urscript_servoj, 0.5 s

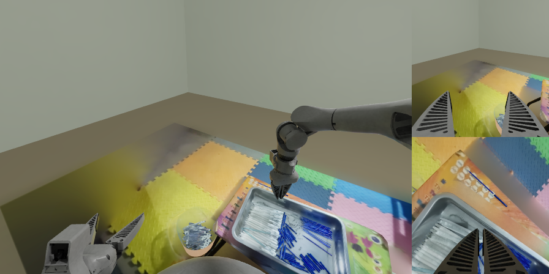R joints 46 -42 -119 -72 142 -56 -45, 548 -307 80, 8 -14 -99, 9 -98 15, 8. L joints 126 -18 -6 -163 5 16 -19, 336 271 231, 93 3 -35, 3 -100 -1, 119. Base. Camera 35 25 677, 87 0 -50, 0 -100 1
servoj([0.7975, -0.7352, -2.0851, -1.2632, 2.4805, -0.9849, -0.7776]) # right
rq_move(238) # right
servoj([2.1946, -0.3216, -0.1125, -2.8535, 0.0923, 0.2865, -0.3250]) # left
rq_move(2) # left
set_base([0.000, 0.000, 0.0000])

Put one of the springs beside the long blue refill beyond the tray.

servoj([0.8937, -0.8959, -2.2337, -1.5293, 2.7916, -0.6300, -0.9725]) # right
rq_move(236) # right
set_base([0.000, 0.000, -0.0004])
